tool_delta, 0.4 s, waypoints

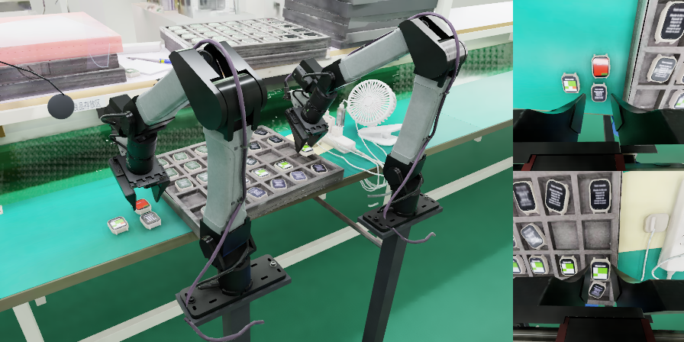R 136 517 1035, -31 85 42, 83 3 56, 39. L -260 526 771, -28 89 36, 80 1 59, 51. Camera 584, 0 50 86, 100 0 0

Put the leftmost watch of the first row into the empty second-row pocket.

R504495500503501497488 L493534460497507496500
